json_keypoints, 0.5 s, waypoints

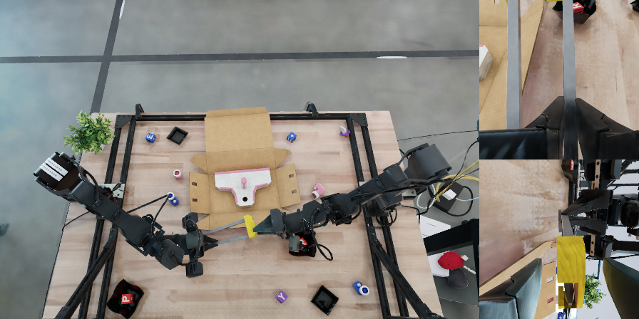R -109 -48 139, -14 93 -33, -5 33 94, 45. L -139 90 96, 12 -82 -56, -99 -15 0, 9. Camera -305 10 1041, 43 0 -90, -1 -100 0
{"right": {"points": [-91.9, -159.7, 178.9, -107.1, -58.7, 108.0, -110.2, -37.1, 169.4]}, "left": {"points": [-154.0, 188.4, 162.6, -153.6, 87.7, 95.8, -125.1, 91.9, 95.9]}}

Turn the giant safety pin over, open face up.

{"right": {"points": [-93.8, -143.8, 172.4, -110.5, -36.0, 120.7, -111.8, -27.3, 146.4]}, "left": {"points": [-154.6, 188.9, 162.0, -149.7, 88.6, 95.5, -130.0, 91.6, 95.5]}}
